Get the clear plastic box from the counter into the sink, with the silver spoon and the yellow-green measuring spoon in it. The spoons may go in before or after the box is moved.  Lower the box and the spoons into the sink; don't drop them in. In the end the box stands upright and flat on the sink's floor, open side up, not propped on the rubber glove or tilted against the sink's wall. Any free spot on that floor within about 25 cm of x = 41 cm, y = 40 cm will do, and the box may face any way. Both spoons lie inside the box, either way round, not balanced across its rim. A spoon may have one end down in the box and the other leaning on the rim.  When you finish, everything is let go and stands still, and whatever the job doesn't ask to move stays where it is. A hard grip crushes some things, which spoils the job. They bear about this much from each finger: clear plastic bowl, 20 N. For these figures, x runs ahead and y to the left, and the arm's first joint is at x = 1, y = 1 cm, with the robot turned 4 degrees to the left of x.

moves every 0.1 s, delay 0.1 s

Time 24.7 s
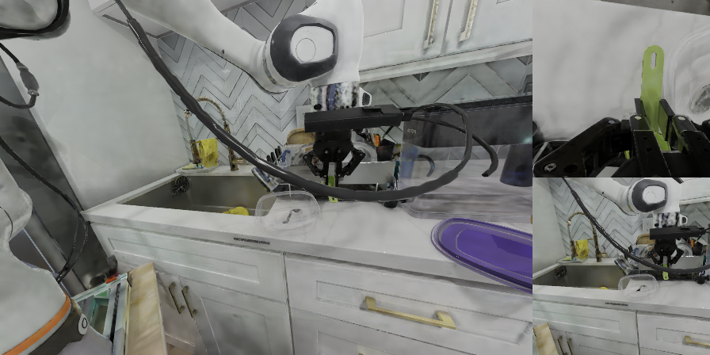C519 R536546342500600505403499522018e425448306

R487498500
R492500501
R496499503
R500497503
R502497502
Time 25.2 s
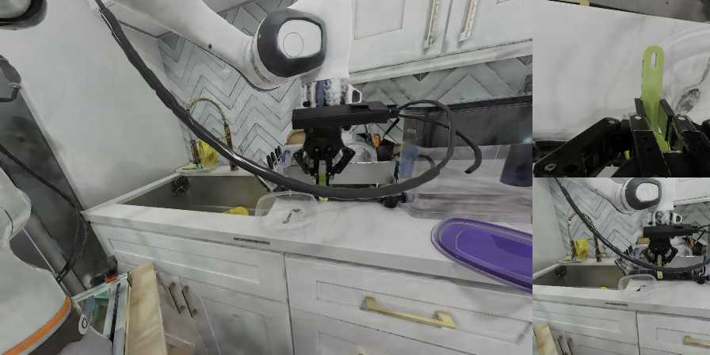C519 R532545341499600505402498522018e421446303

R503498501
R503500500
R502501500
hold
hold
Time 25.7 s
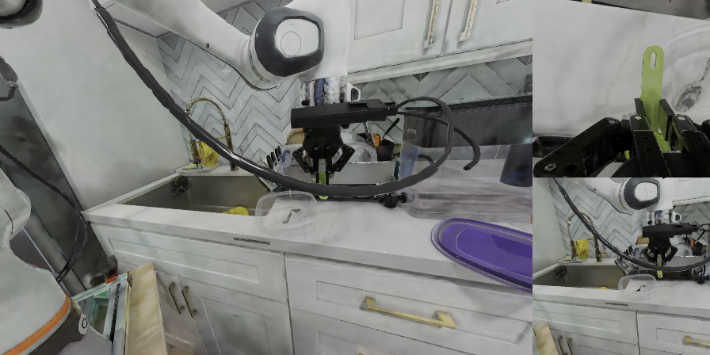C519 R532544342501600505402500522018e420446302

R487501504
R472502507
R471501508
R462499509
R457498509
R453498509
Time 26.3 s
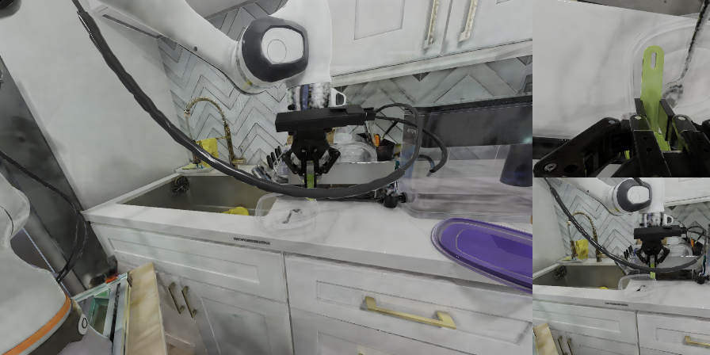C519 R523545345500600504402499522018e415444299

R450502510
R449506510
R454509508
R466522505
R478533502
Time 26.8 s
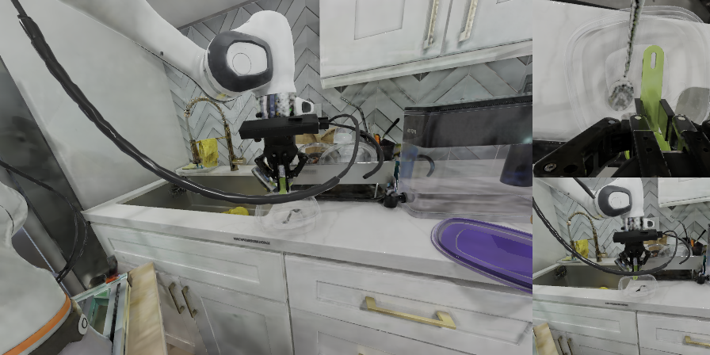C519 R508547349500600505402499521018e407442294

R487534499
R493537498
R498537500
R501533501
R502530502
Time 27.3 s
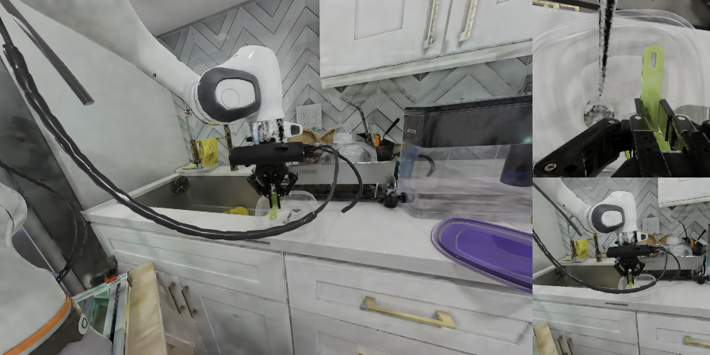C519 R502561348502600505402501521018e407442294

R503520503
R503511504
R503505504501500501514
R502502504501500501510
R502501504501500501510
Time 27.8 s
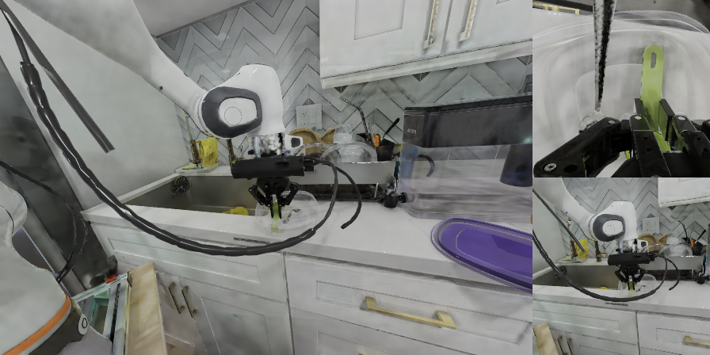C519 R503566348502600504402501521021e409442296

R502501504
R502501503
R503501502
R503500501
R503500500
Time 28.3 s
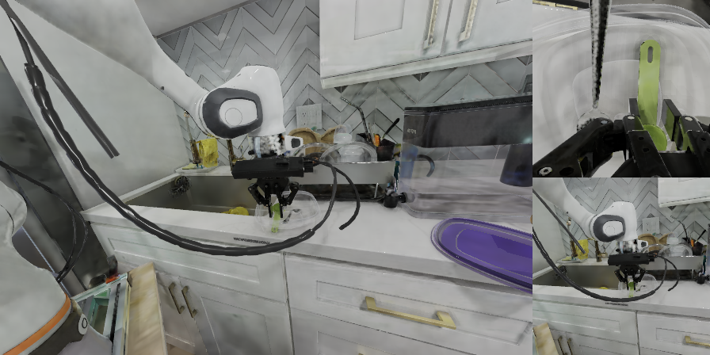C519 R503566349501600505402500522027e410442297

hold
hold
hold
R499482499
R498465499
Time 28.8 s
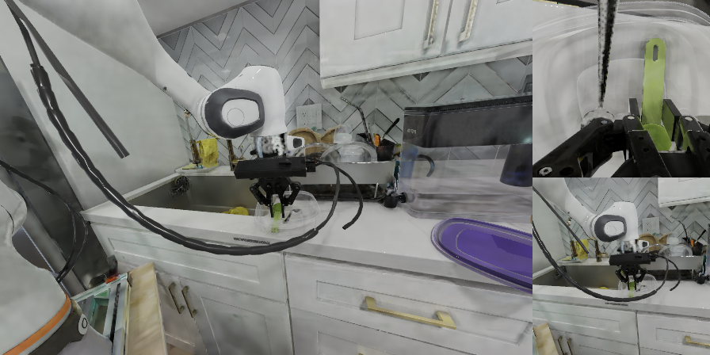C519 R504566349501600505402500521027e410442297

R495448499498498495500
R492436498497497489500
R482447497494496482500
R472463496493496478500
R463485496493496476506
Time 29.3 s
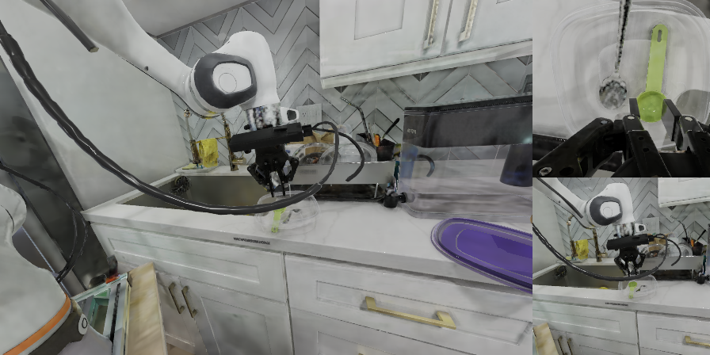C519 R505550352512599503402511517027e403441291

R461499495494496474506
R463506493495496475500
R467507492496496477500
R473505491497497480500
R482501490498498485500
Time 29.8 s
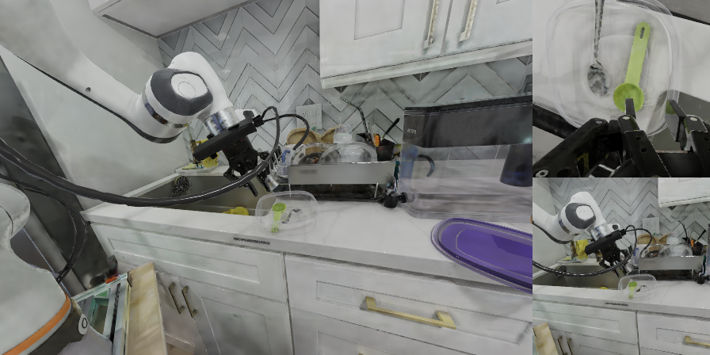C519 R493550354540592498409540507034e388442283

R486500490499499487500
R489499491499499488500
R489500492499499488500
R488501492499499488500
R488501492499499488500
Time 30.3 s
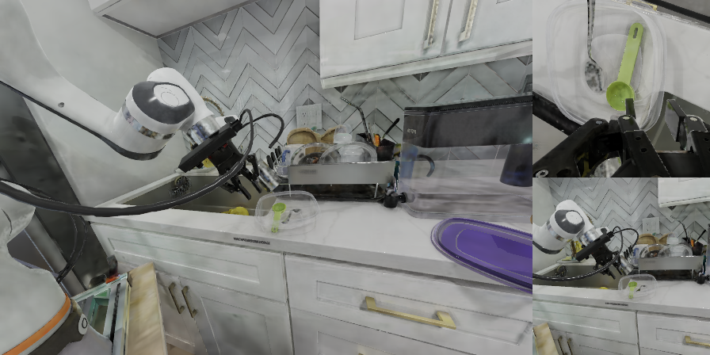C519 R489550354550587498413550505034e381443282

R488501492499499488500
R490500492499500490500
R493499491499500493500
R496498491499500494500
R498498492499500495500
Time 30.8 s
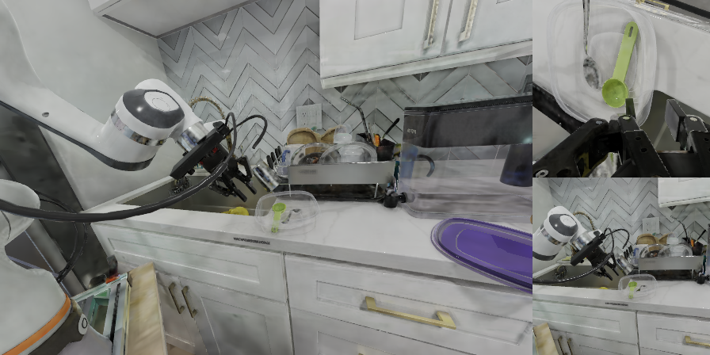C519 R486551354556583498417556503034e377443282

R499499492499501495500
R499499493500501496500
R498499493500501497500
R498499495
R499499497
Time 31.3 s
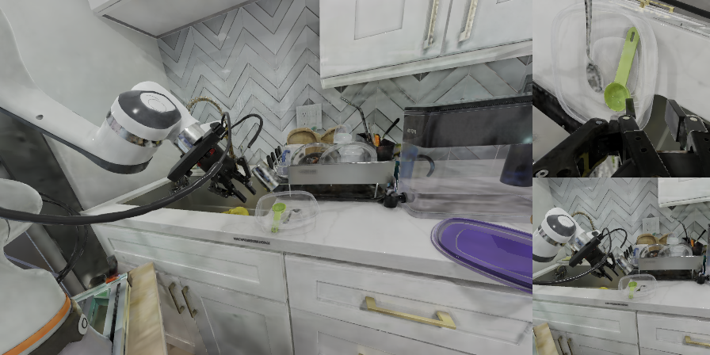C519 R486551352558581497419558503034e375444282

hold
hold
hold
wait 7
R504509495
R507518488
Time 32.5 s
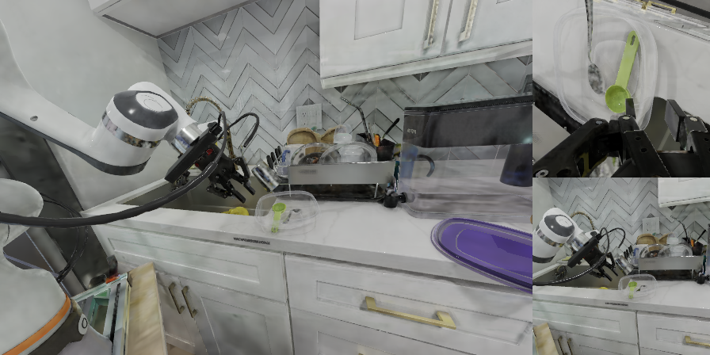C519 R485550352559581497419559503034e373444282

R512527488
R515532491
R515531496
R514529501
R515523504500500501492
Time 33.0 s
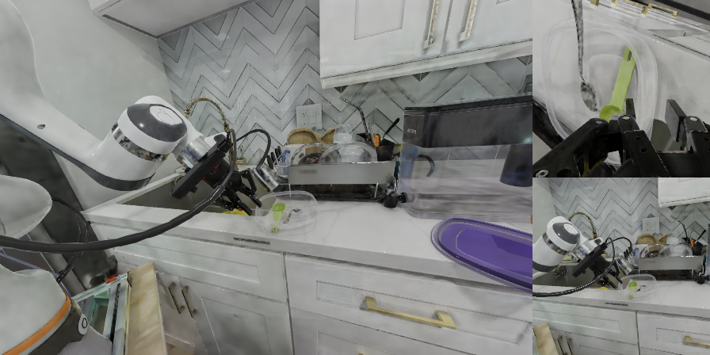C519 R489559347559581497419559503034e379443289

R515520505500500500492
R512513506500500500494
R508508505
R505503505500500500493
R503500505500500500493
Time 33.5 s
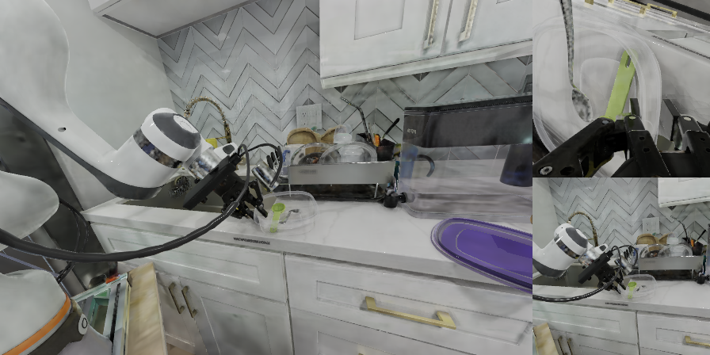C519 R493566348558581497419559503024e387441295

R502499504500500500494
R502499503
R502499502
R502499501
R502499500
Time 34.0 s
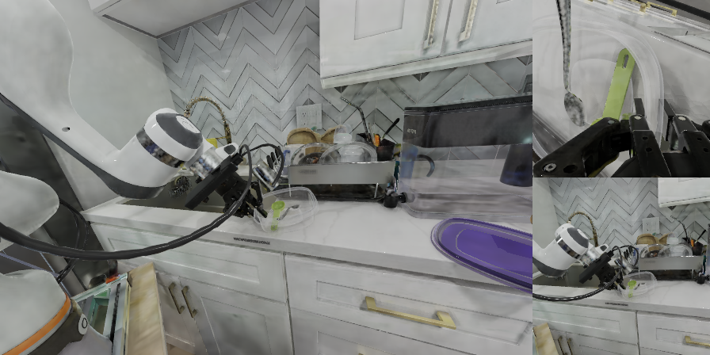C519 R493566348558581497419558503018e388441296

hold
hold
hold
R499488498
R498477496500500502500
R496464490500499505500
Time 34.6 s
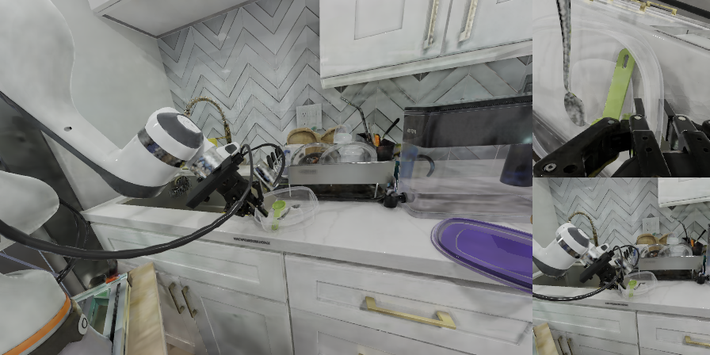C519 R494564349557582498418557505018e387441294

R492454483499498508500
R489464484499498506500
R487477488500498504500
R486492492500498503500
R487500493500498503500
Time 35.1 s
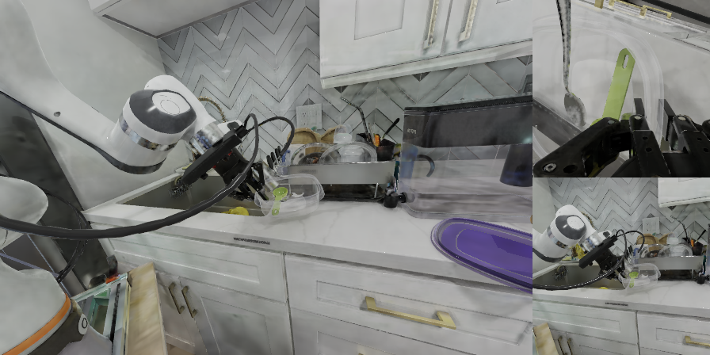C519 R495553346553585497416553505018e381442286

R489503494499498503500
R491502495
R493500496
R495498498
R497498499
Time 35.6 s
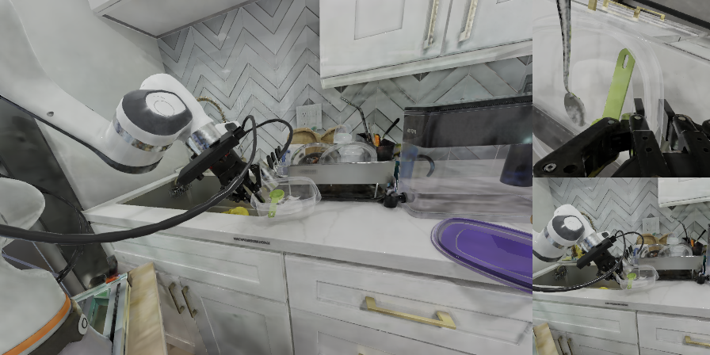C519 R492553345551586497414551503018e379443283

hold
hold
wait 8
R487501504500502499500
R473502508500504499500
R469502510500504499500
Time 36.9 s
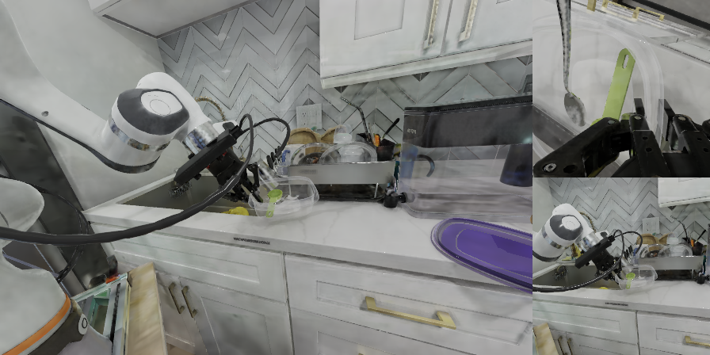C519 R490554345551586497414551503018e377444281

R460500511501505499500
R456498510501506498500
R452497510501507497500
R464496506501505497500
R463497506501505497500
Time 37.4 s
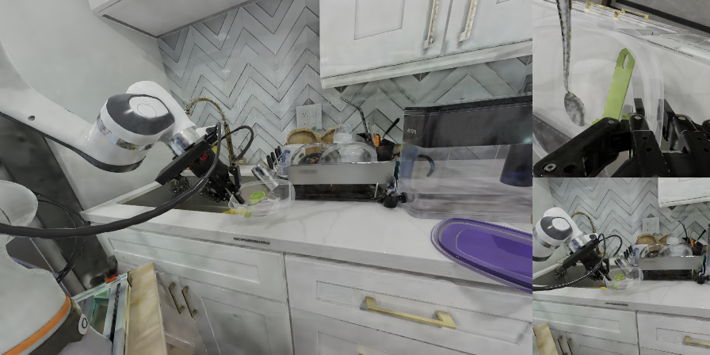C519 R477555350550587495414550507018e372445278

R462498506501506497500
R456499508501507497500
R466498506501506497500e490509481
R465498506501506497500e492508480
R463498506501506497500
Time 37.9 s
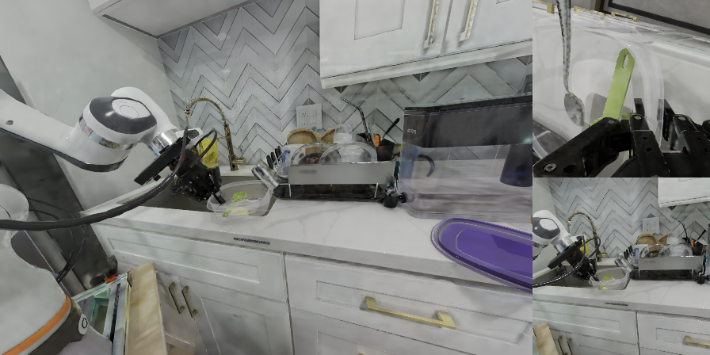C519 R462555354550586492415550512018e367448271

R457499509500507497500
R468498507500505497500
R468498509501506497500
R467497511501506497500
R460497514501507497500
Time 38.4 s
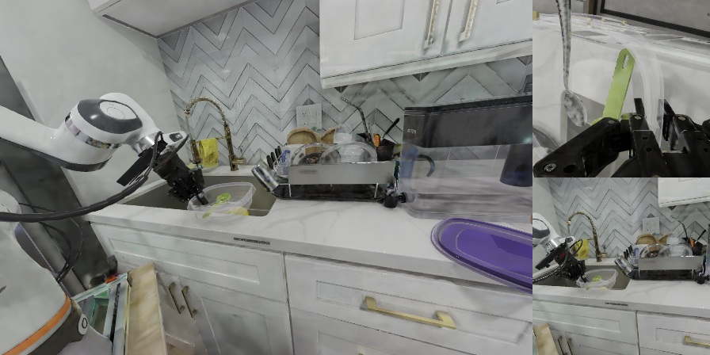C519 R448556357549586489415550517018e367450267

R470496512500505497500
R472496520500505497500
R474497527500506497500
R471499534500507498500
R475501543500506499500
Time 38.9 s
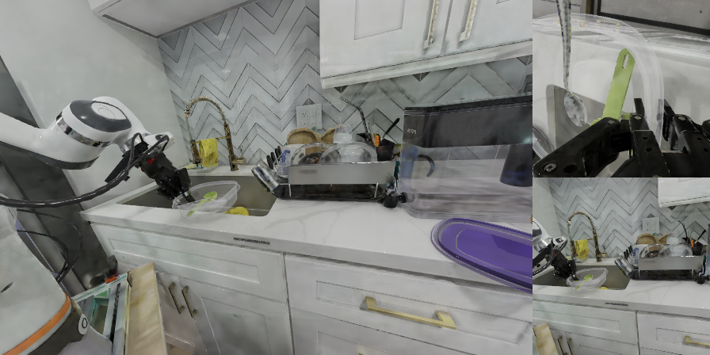C519 R437555362551585487417552521018e368449268

R482503549499505500500
R489503553499505500500
R497503540499505500500
R505503542499504499500
R510502544499503498500
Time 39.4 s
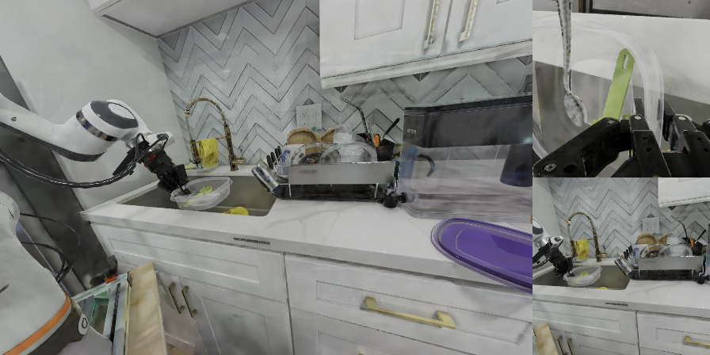C519 R430555377549586486417551524018e373445281

R512501551499502497500
R510501541499502498500
R511502543
R512503546
R513502552
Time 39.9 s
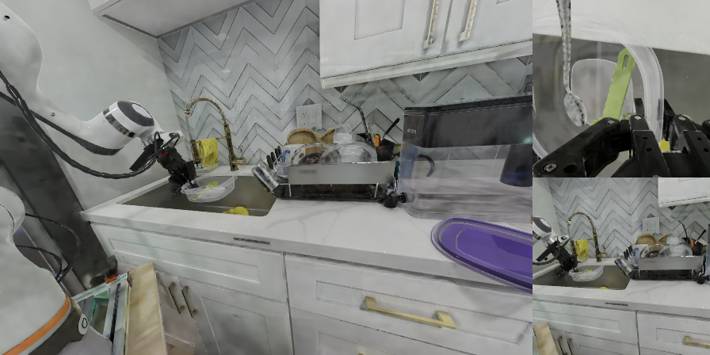C519 R432555391549586485418552524018e383442297

R510503542
R513514539
R518523537500502498500
R520528537500503498500
R521537528501503499500
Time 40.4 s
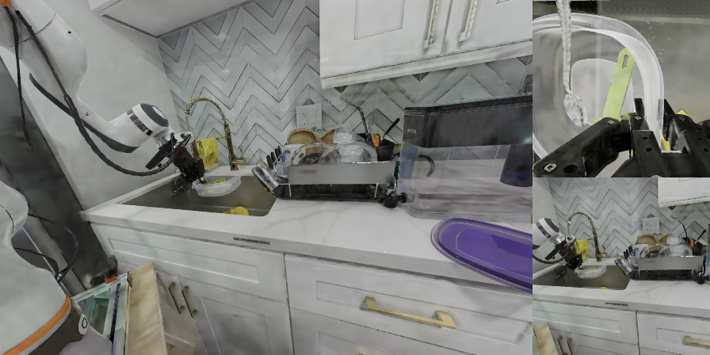C519 R436558402550585484418553524018e394443308

R521543520501504499500
R522547512501504499500
R516535510502502499500
R516535510503502499500
R518537510504502499500
